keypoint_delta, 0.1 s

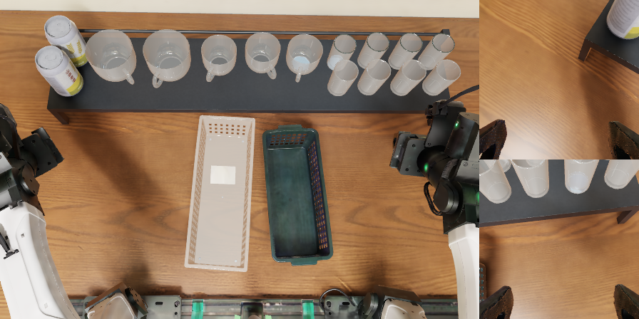R 348 695 266, 6 75 66, 100 0 -9, 69. L -375 708 245, -33 77 54, 85 0 52, 70. Camera 928, 3 95 31, 100 -3 0

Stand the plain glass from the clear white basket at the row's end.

R497511488506507497513507485 L500500500504500503496500498
